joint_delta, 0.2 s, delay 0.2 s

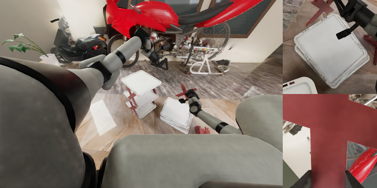R joints -3 45 -23 -91 -98 32 -20, 605 -387 233, 90 -39 -21, 43 67 60, 29. L joints -60 9 -34 -76 24 63 -57, 600 -90 468, 4 -70 -71, -90 -34 28, 89. Torso joints 35. Base. Camera 63 59 751, 70 0 -71, 0 -100 0

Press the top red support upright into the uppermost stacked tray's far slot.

R495473500540490495528471 B500500500
